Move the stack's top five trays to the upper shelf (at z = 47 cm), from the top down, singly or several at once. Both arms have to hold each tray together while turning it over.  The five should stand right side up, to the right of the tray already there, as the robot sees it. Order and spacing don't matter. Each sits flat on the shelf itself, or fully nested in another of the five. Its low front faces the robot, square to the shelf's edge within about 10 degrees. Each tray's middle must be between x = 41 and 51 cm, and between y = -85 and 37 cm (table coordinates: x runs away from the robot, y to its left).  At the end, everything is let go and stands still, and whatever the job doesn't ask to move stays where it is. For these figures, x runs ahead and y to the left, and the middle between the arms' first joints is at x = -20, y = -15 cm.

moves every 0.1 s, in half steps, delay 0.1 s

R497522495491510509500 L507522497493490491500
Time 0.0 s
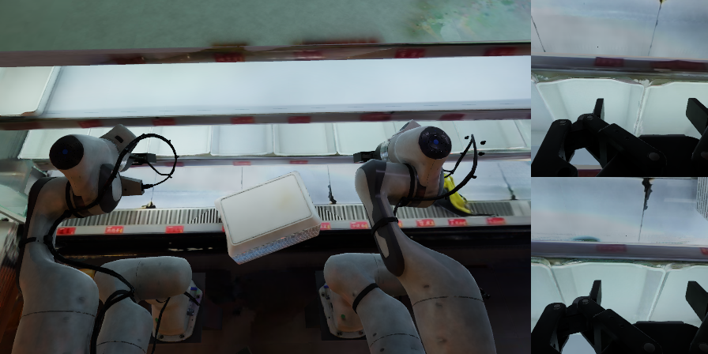C562 R580705381498590544400500495088e570657233 L396701377498588548400501494089e415658227

R493546491479520519500 L513546492485482479500
R485578481463538533500 L525578484473466465500
R481598477451550543500 L533598481462456456500
R478604474442558546500 L536608477457448451500
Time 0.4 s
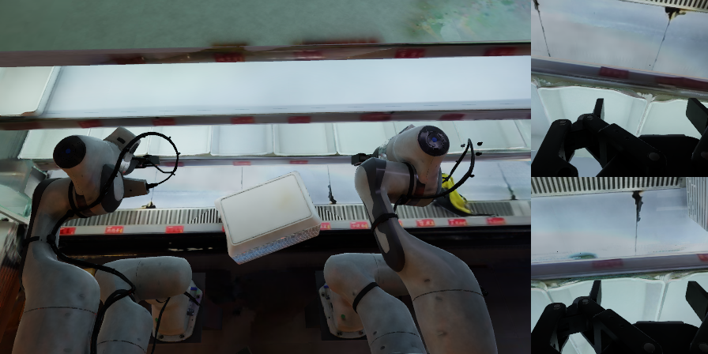C562 R578712379494593536401491506088e570654236 L399708374503591541402510485089e415657229

R478602472436562545500 L536608475453444450500
R474592472434564544500 L537604471451440452500
R472580471433564542500 L537598467449440454500
R470570471431566540500 L540590464446438457500
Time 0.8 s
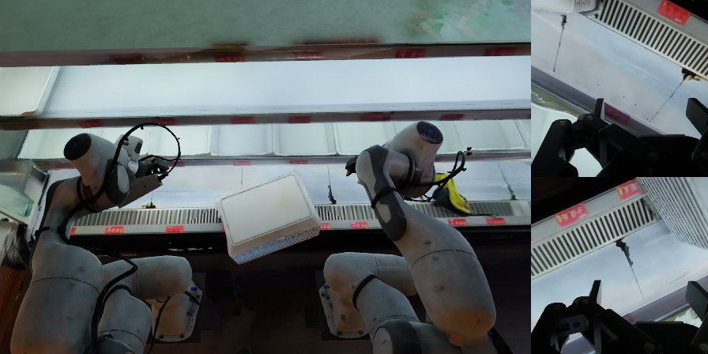C562 R574729372479597511411476540088e569644248 L405724369518596523415526455089e415650237

R468562471431566538500 L542584462446438457500
R466554472430566536500 L543576460443438461500
R466548474430564536500 L545570458443438461500
R465540478428562533500 L545564456441438462500
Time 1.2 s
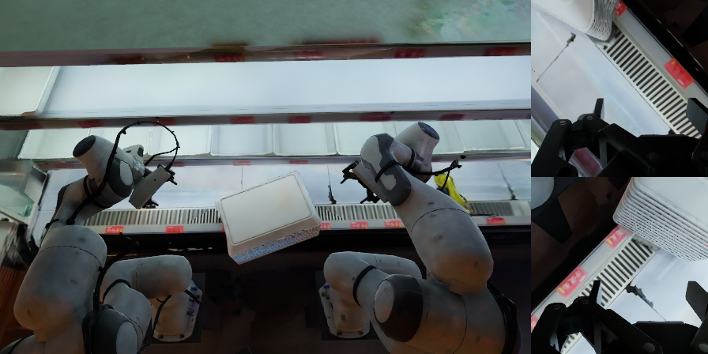C562 R568740366461591488434481573088e569636264 L412737363533594504439525425089e416642247

R464536482426562533500 L545558456439438464500
R466530487424562531500 L543550458437438466500
R467526491422560530500 L543546460436438468500
R468520495420558530500 L542538462434438469500
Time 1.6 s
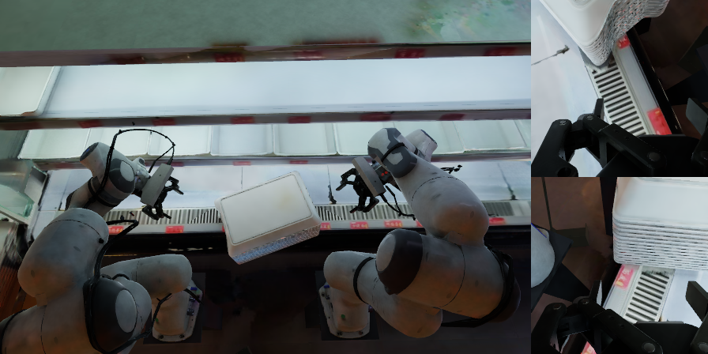C562 R562747360441576473462503592088e572631281 L419746355549586489468506405089e415637258

R470516499420556530500 L544534462432440471500
R471512502420554530500 L544528464430440471500
R475508504418554530500 L545524469429442473500
R476506508418552530500 L545518473429442473500
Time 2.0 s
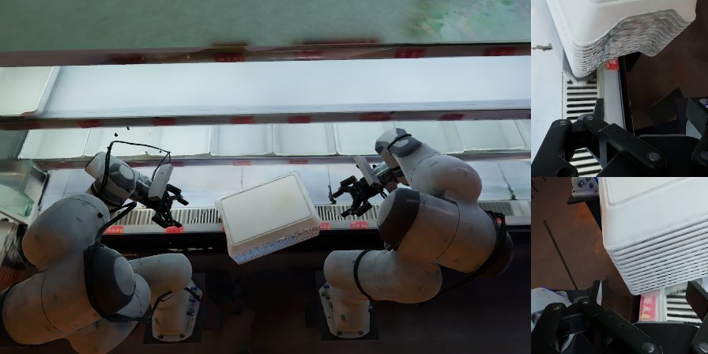C562 R556750357423554467486536592088e575631299 L426751348564574479496476403089e413633269

R478504511418550530500 L546514475427442474500
R477502519418546530500 L548510479425444474500
R476502523418544532500 L551506482425446474500
R475504532418542534500 L555504486425448474500
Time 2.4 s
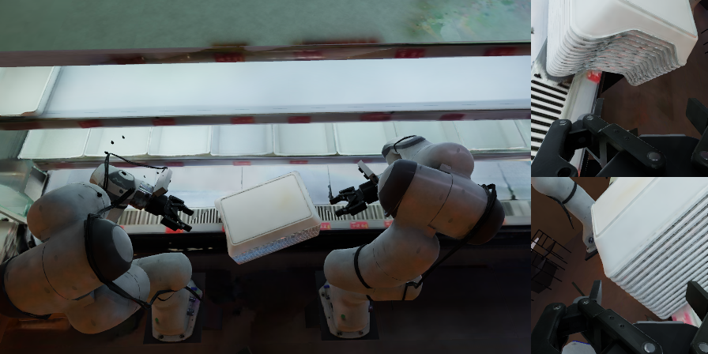C562 R552751357409529471499569572088e579634315 L434754344578557475517442420089e411631281

R476506539418542534500 L558502491423448476500
R474510551419540536500 L565500496421450475500
R473512558419538536500 L569496499421450475500
R476512565428532535500 L566496502429456477500
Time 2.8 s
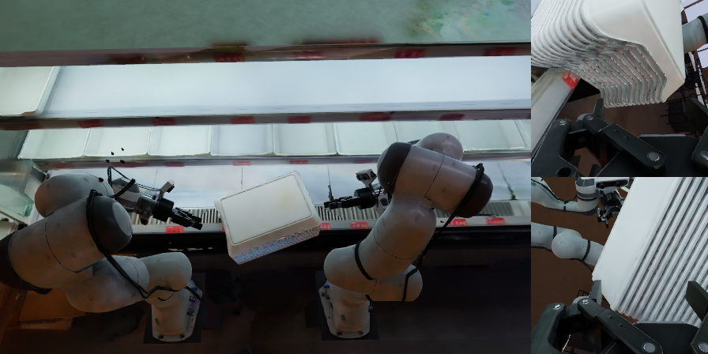C562 R547752361401505484498592540088e583641331 L443754342590539478525415453089e408630292

R475514567434528534500 L564496504435462478500
R481510558449520528500 L554498504448472482500
R486508548462514522500 L546498505460480486500
R494500536475510514500 L530498505473488492500
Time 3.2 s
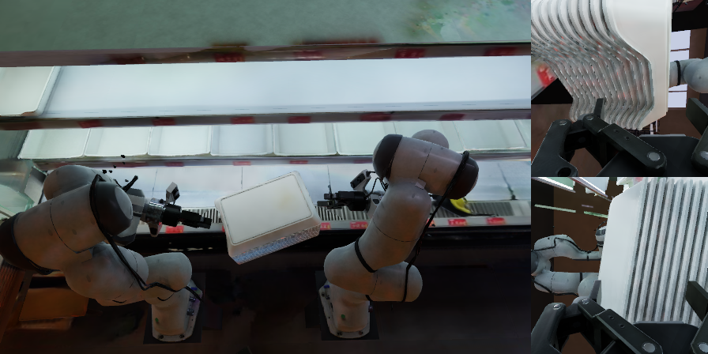C562 R542754368401488499488599511088e586649343 L451753342596524486522404485089e407631300

R500494526486506510500 L519498505484492496500
R503490521491504507500 L514496504490494496500
R503488519495504505500 L512496504494496497500
R503488519495504505500 L510496504494496497500
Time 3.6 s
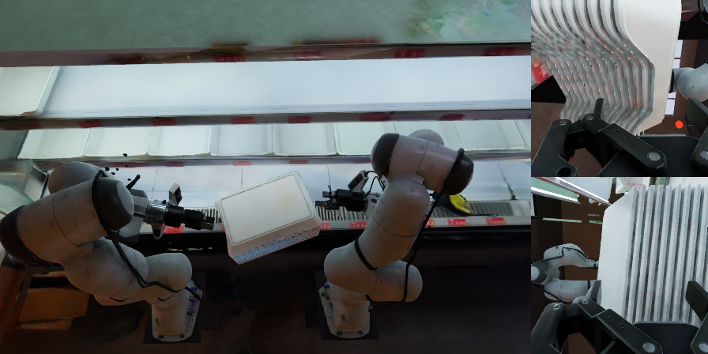C562 R542756370401485501485599505088e587652346 L453754342597522487521403493089e406631303

R501488516495504505500 L510496504494496497500
R501490516495504505500 L510496504496496497500
R501490516495504505500 L510496504497496495500
R501490516495504505500 L510496504497496495500
R501490516495504505500 L510496504497496495500
R501490516495504505500 L510496504496496497500
R501490516495504505500 L510496504496496497500
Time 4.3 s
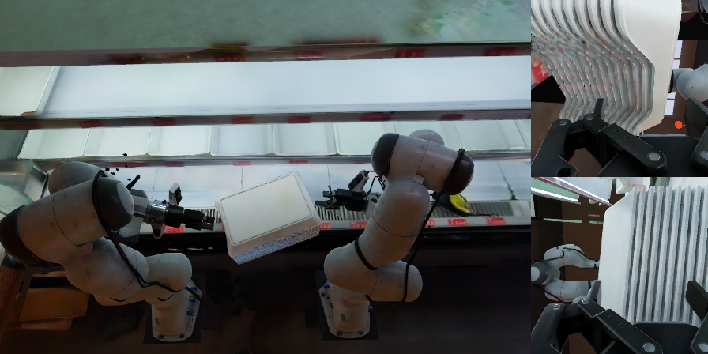C562 R542755370401484502484599504088e587652346 L453753342597522487521402493089e406631303

R502492512 L508498501
R503496509 L508498499
L508498499
L508498499
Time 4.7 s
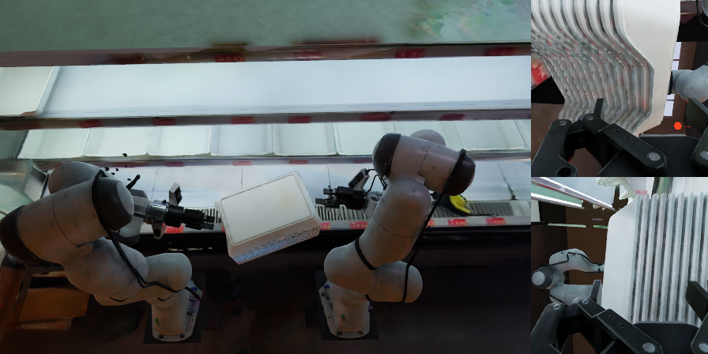C562 R542754372402483503483598503088e588652346 L453753343597521487521402494089e406631303

L508498501
L508498501
L506498499
L506498499
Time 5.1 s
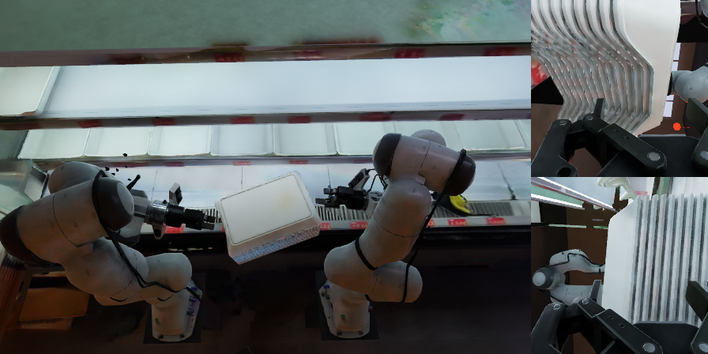C562 R542754372402482504482598503088e588653346 L454753343597521488521402494089e406631303

L504498501
L504498501
L504498501
L504498501
L504498501
L504498501
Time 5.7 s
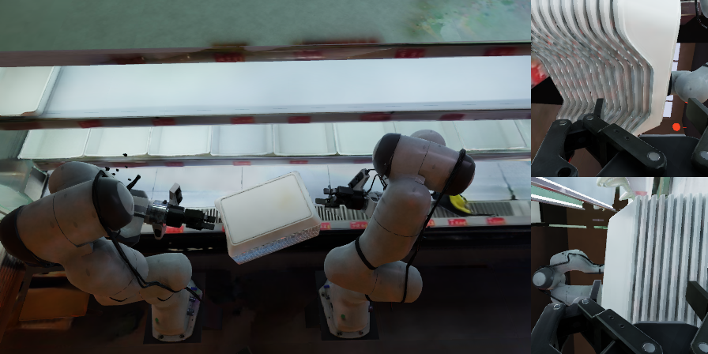C562 R542754372402482504482598503088e588653346 L454753343597521488520402494089e406631303

hold
hold
hold
hold
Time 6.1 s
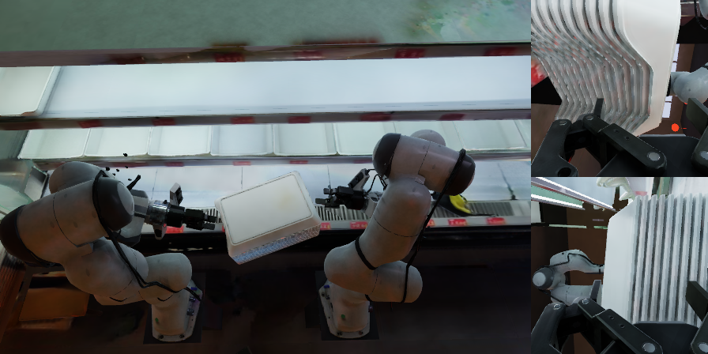C562 R542754372402482504482598503088e588653346 L454753343597521488520402495089e406631303

hold
R491500505 L514502502
R482502509502500502500 L528504504
R476502508 L536504504
R473504506501498504500 L538508502
R470506495 L532510501
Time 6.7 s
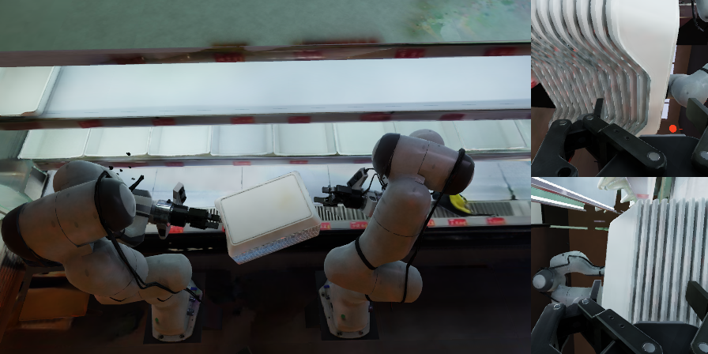C562 R540754373402481504481598503088e587653347 L458752344598519489519402496089e407631303

R470506487 L528510500
R471506481 L520510499
R473504476 L516510499
R479504479 L508504499
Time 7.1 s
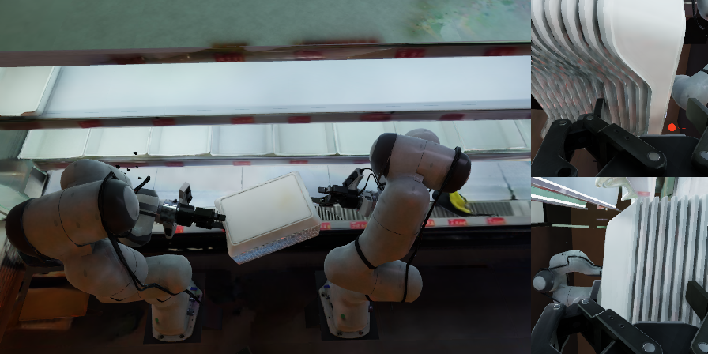C562 R537754373402479503479598502088e587654348 L463752344598519488518402496089e409631304

R485504481 L504500499
R487504482 L502492498
R487504482 L502486498
R487504482 L504482499
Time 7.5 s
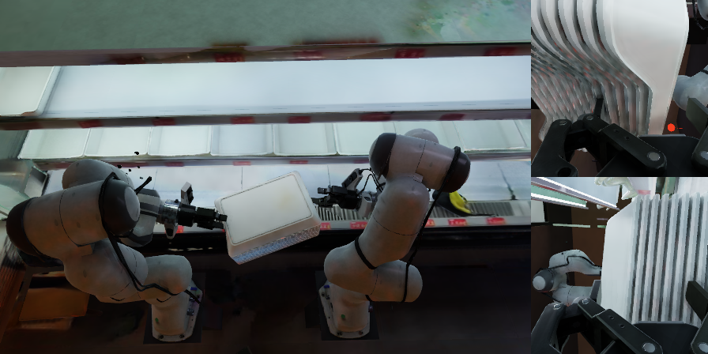C562 R536754373402479503479598502088e586654348 L464753343598518488518402497089e409631304

R487504482 L506480499
R487504482 L510480500
R486504484 L512480502
R486502484 L516478504
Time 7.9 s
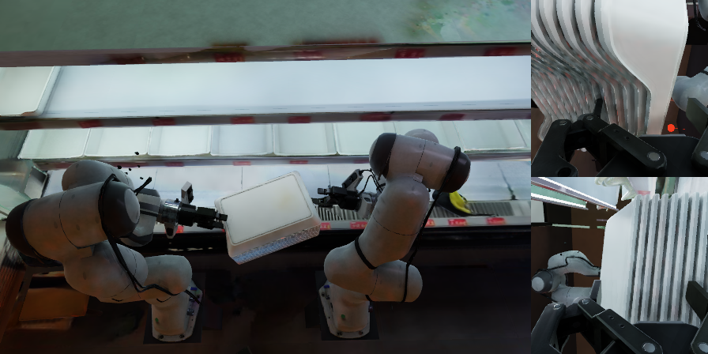C562 R536754372402479504479598503088e586654348 L464752344597519487519402497089e409631303

R486500486 L517476507
R486500486 L519462507
R486500486 L521448507506500501500
R494500489 L525430508506500499500
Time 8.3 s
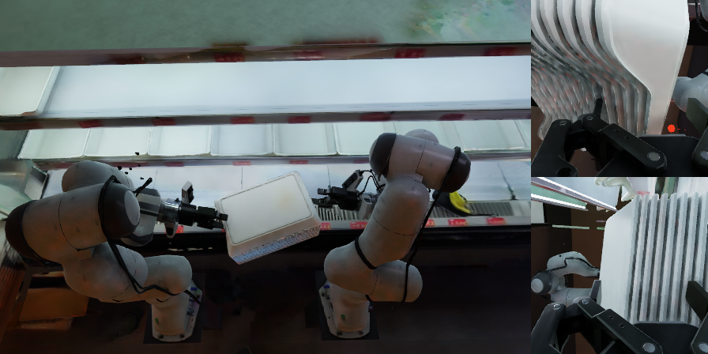C562 R536755372402479504480598504088e586654348 L464752344597521487520402499089e409631301

R501500492 L525410508509500497500
R510498498 L535400511509500493500
R520498501 L541394512511500492500
R524498504 L549406512511500492500
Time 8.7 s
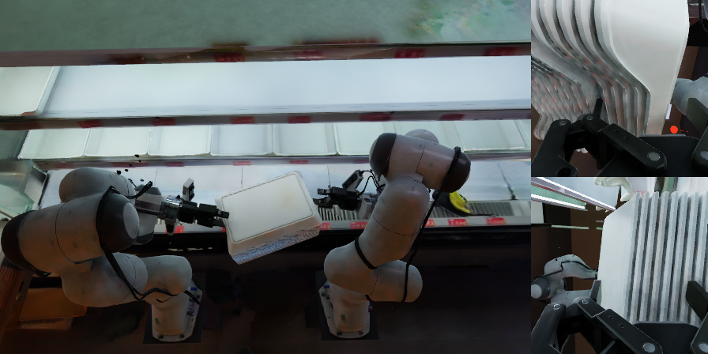C562 R536755372402480504480598504088e586654348 L466749345596523487524403500089e411630295

R529498507 L553420510510500489500
R531498507 L549434510510500489500
R533498509 L545444511507500491500
R531496507 L537464512507502491500
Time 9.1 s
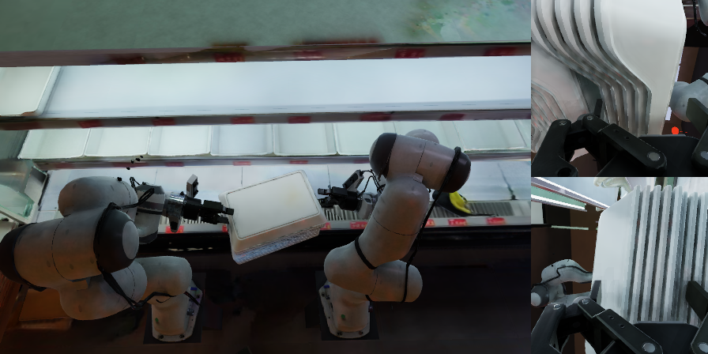C562 R537755373402480505480598504088e586654348 L470745346596523488523403499089e412630289

R529496507 L529482511507502491500
R528496504 L522496514507502491500
R528496504 L518508515507502491500
R528496504 L518508513507502493500
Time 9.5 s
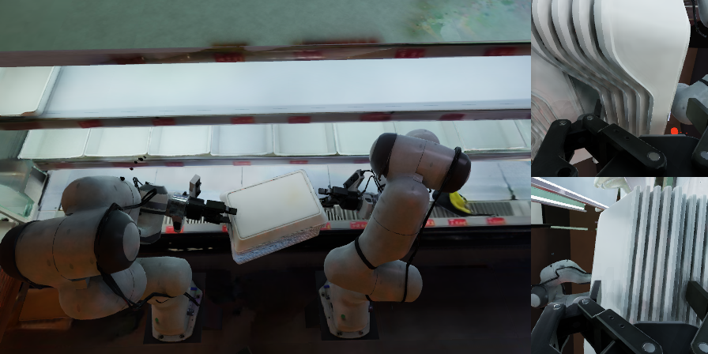C562 R537755373402480505480598504088e587654348 L473745346597522488522403498089e412630289

R528496504 L516508513507502495500
R526496504 L514506516507504497500
R526496504 L513504518506504499500
R524498502 L511504518506504499500
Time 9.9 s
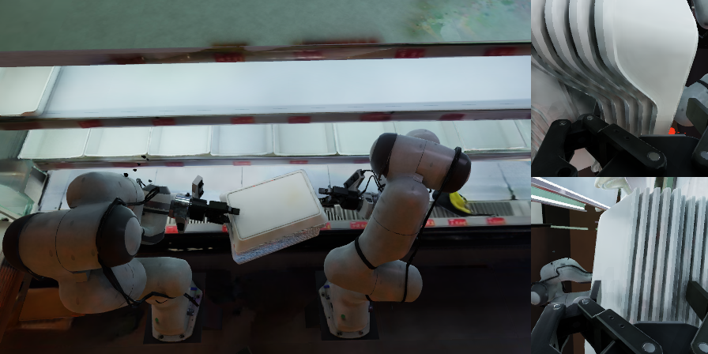C562 R538755373402480505481598505088e587654348 L475746346597520489520402498089e412630292

R520498501 L513504520506504499500
R520498499 L513504520506504499500
R518498499 L513504520506504499500
R518498499 L513504520506504499500
R518498499 L511504518506504499500
R518498499 L511506518506504499500
R518498499 L511506518506504499500
R518498503 L511506518506504499500
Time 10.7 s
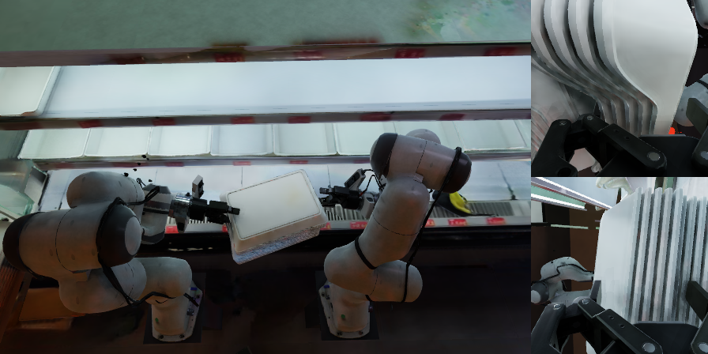C562 R539755373402480504481598504088e587654348 L475746347597520489520402498089e412630292

R514500502 L511506518506504499500
R506502501 L511506518506504499500
R502502500 L511506518506504499500
L511506518506504499500
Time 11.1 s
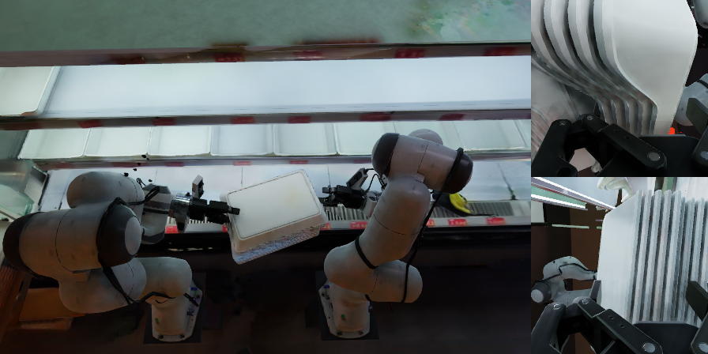C562 R541754373402480504480598504088e588654348 L475746347597520489520402498089e412630292

L511506518506504499500
L511506518506504499500
L511506518506504499500
R493500507494502499500 L505506509506504499460
R487500516486506500500 L496506499506504499460
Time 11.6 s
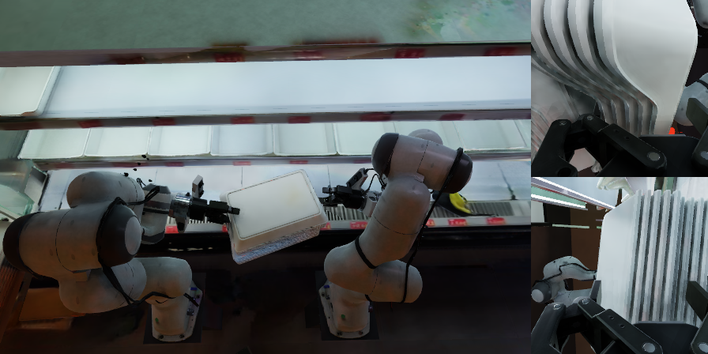C562 R541755373402480503480598503088e588655348 L475746347597520489520402498089e412630293

R484500522484508500500 L494510497506504499460
R482500527484510500500 L497502495507504495471
R480500525486510498500 L502476502507504491473
R478500523488510498500 L507450507508504487473
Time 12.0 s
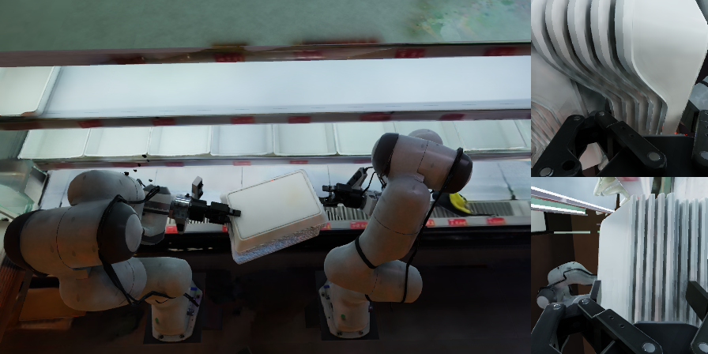C562 R541755375402480505480598496088e588655348 L474748347597521489521402498072e412630294

R479498517492508499500 L511430510508504487473
R480494513494508501500 L514410512508504485490
R482488511495508503500 L529408519508504487490
R482482511497508506500 L543410525510504489490
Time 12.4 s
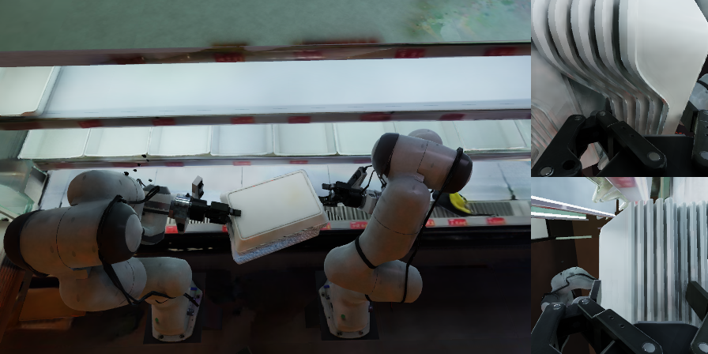C562 R541754376402480507479597492088e588655348 L475746346598519489519402499070e412630293

R482478511497508506500 L555422527511504492475
R484476512497508506500 L559432525511504492476
R484480512497508504500 L553444520511506494477
R484482512498508502500 L546452519511506496490
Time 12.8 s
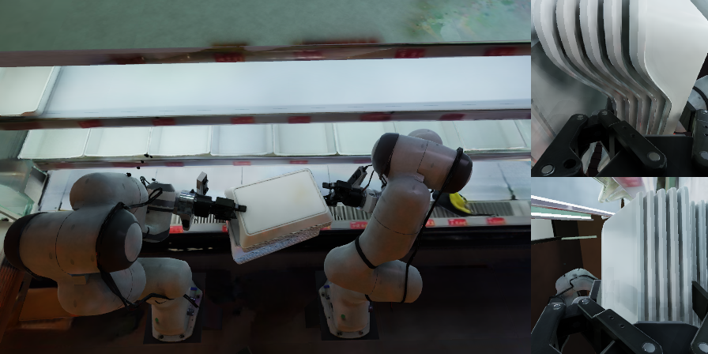C562 R541752376403477507476597491088e588655348 L480742349598517490518402500067e413630291

R484484512498508500500 L534462515510506498490
R484486512498508500500 L524470514510506498490
R490486513500508498500 L513478508510504500490
R496488516501508496500 L505486505510506502490
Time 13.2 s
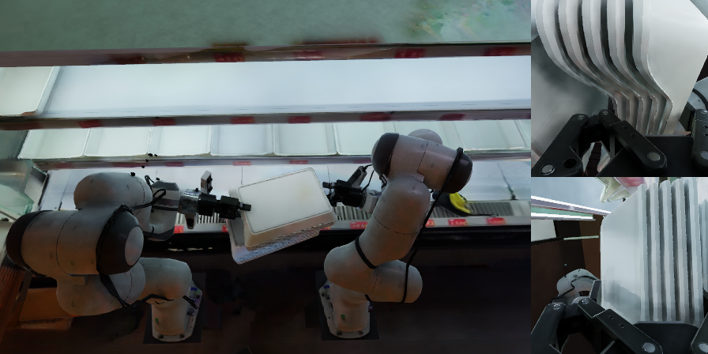C562 R541752376403476507475596490088e588655348 L483741350598517489517402500066e414630291

R496488516501508496500 L505486505510506500490
R496488516501508496500 L505486505510506500490
R496488516501508496500 L505486505510506500490
R496488516501508496500 L505486505510506500490
R494488511501508496500 L505486505510506500490
R493490505501506496500 L505486505510506500490
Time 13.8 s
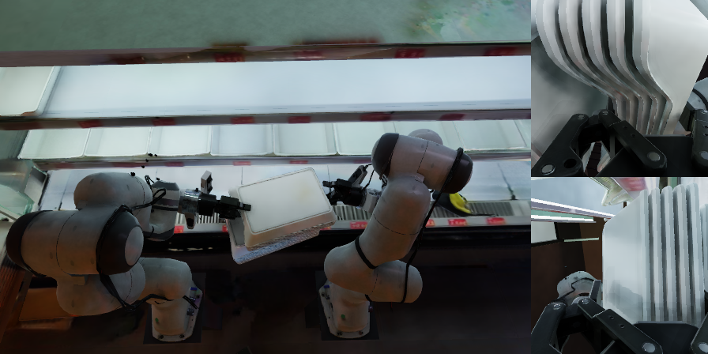C562 R541751378403476508476597491088e588654348 L483741350598517489517402500066e414630291

R494490501 L503486505510504502490
R494492501 L501486504508504501490
R494492499 L500488502508504499490
R494492499 L498490500506502499490
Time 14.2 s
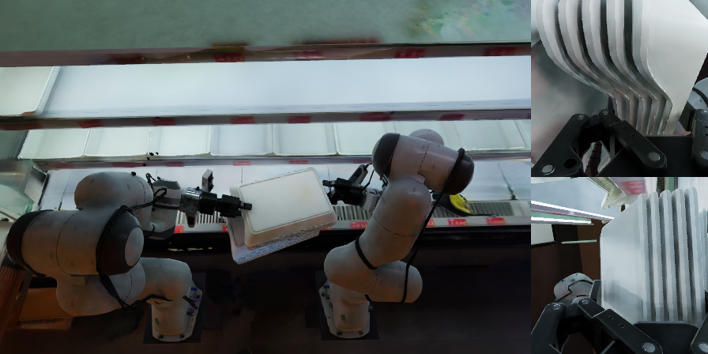C562 R541751378403478509477597492088e588653347 L484741350598518489518402498066e414630291

R492492499 L498490498
R492492499 L498490498
R492492499 L498490498
R492492499 L498490498
R492492499 L498490498
R492492497 L498490498
